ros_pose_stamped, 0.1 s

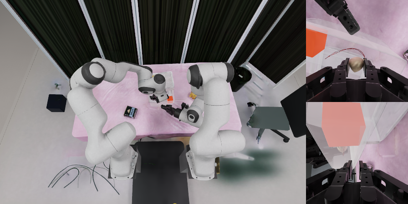R 372 -21 127, 50 84 -21, -11 -19 -98, 14. L 437 23 156, 13 2 -99, -41 91 -3, 27. Camera -193 35 1323, 45 2 -89, 1 -100 -2
right_pose: {position: {x: 0.3725, y: -0.0214, z: 0.1272}, orientation: {x: -0.751, y: 0.207, z: -0.168, w: 0.604}}
right_gripper: {position: 0.0144}
left_pose: {position: {x: 0.4368, y: 0.0234, z: 0.1556}, orientation: {x: -0.212, y: 0.975, z: -0.003, w: 0.065}}
left_gripper: {position: 0.0267}

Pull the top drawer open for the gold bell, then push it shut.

right_pose: {position: {x: 0.3728, y: -0.0213, z: 0.1270}, orientation: {x: -0.752, y: 0.207, z: -0.168, w: 0.603}}
right_gripper: {position: 0.0005}
left_pose: {position: {x: 0.4388, y: 0.0233, z: 0.1479}, orientation: {x: -0.212, y: 0.975, z: -0.006, w: 0.068}}
left_gripper: {position: 0.0002}
